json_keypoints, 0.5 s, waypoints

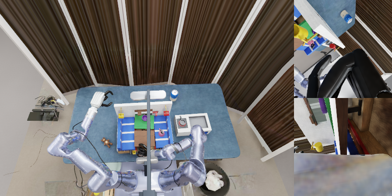R 255 56 118, 87 49 -10, -17 11 -98, 10, tips -16 97 115, -32 108 141, -31 77 88, -46 80 76, -61 81 63. L 504 232 377, 20 -87 -45, 78 -13 61, 50, tips 21 88 122, 42 130 141, 32 81 73, 48 82 65, 64 82 55. Camera -92 9 1389, 51 -2 -86, -3 -100 0
{"right": {"points": [151.1, -2.7, 129.7, 257.8, 54.2, 132.9, 252.7, 57.6, 103.4], "thumb": [-15.6, 97.1, 114.8], "index": [-31.6, 108.0, 141.1], "middle": [-30.9, 77.4, 88.1], "ring": [-46.2, 79.6, 75.6], "little": [-61.2, 81.2, 63.4]}, "left": {"points": [480.1, 336.9, 430.4, 531.3, 227.5, 398.3, 476.7, 236.8, 355.6], "thumb": [21.3, 88.2, 121.8], "index": [42.1, 130.4, 141.0], "middle": [31.9, 81.4, 73.4], "ring": [48.4, 82.0, 65.2], "little": [64.3, 82.1, 55.4]}}

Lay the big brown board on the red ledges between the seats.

{"right": {"points": [150.7, -3.5, 113.2, 256.1, 54.7, 111.4, 252.6, 57.0, 91.9], "thumb": [-15.7, 97.0, 115.0], "index": [-31.5, 107.5, 140.9], "middle": [-30.8, 77.5, 88.0]}, "left": {"points": [479.9, 336.8, 430.5, 533.1, 227.2, 399.6, 474.7, 237.1, 354.2], "thumb": [20.9, 88.8, 121.0], "index": [42.1, 129.7, 140.9]}}
